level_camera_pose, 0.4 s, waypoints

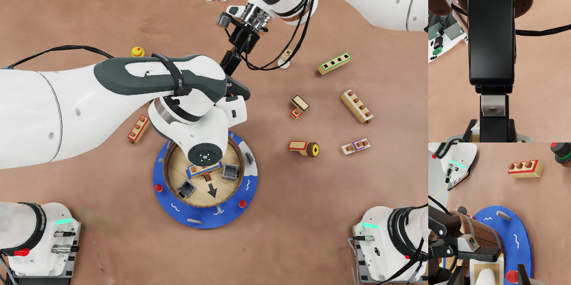R 9 669 428, -53 56 -64, -7 72 69, 55. L 1 670 422, 7 56 82, 84 41 -35, 32. Camera 849, 0 95 32, 100 0 0
R502667357447556436493572569055 L500667355507556582584541465032

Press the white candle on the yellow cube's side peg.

R502667357447555435492573568055 L500667356507557582584541465000
